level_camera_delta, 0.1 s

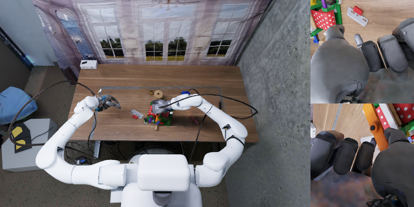R 37 1148 582, 11 84 53, 98 0 -20, 20, tips -63 -146 232, -60 -173 232, -26 -135 139, -12 -143 129, 5 -151 122. L -238 1124 592, 58 75 -31, -38 59 71, 26, tips -68 150 218, -67 185 218, -32 147 125, -13 153 117, 9 153 118. Camera 1335, 1 88 48, 100 -1 0

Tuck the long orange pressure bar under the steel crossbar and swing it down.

R506518502496503501480r500500500 L488526471518505519502t500500500i500500500m500500500
